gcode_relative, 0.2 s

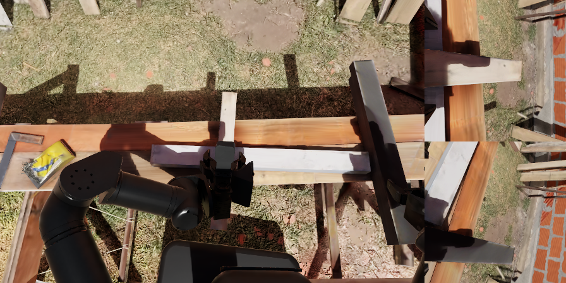R 358 -433 193, 75 30 -59, 37 -93 -1, 105. L 452 19 67, 77 -8 -63, -10 -99 -1, 86. Camera 159 60 1014, 33 -1 -94, -2 -100 0

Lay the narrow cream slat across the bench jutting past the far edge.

T2 G91 G1 X1.5 Y0.5 Z-5.0 A0.0 B0.0 C0.0 S46.3
